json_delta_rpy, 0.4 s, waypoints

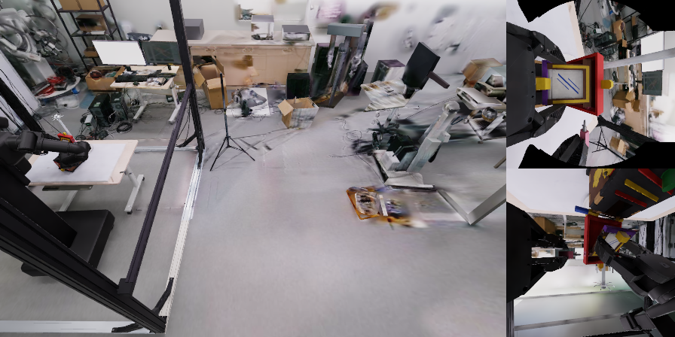R 403 -169 250, 97 23 3, -3 1 100, 20. L 429 -28 201, 78 -24 -58, -29 -96 1, 98. Camera -1253 -1711 1713, 67 -1 -74, -2 -100 0

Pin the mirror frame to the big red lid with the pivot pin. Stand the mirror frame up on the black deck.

{"right": {"position": {"x": 0.0, "y": 0.1, "z": 0.0}, "rotation": {"roll": -0.1, "pitch": 0.0, "yaw": 0.0}, "grip": 0.00}, "left": {"position": {"x": -13.6, "y": 2.3, "z": -1.9}, "rotation": {"roll": -0.7, "pitch": -2.3, "yaw": 0.0}, "grip": 0.52}}
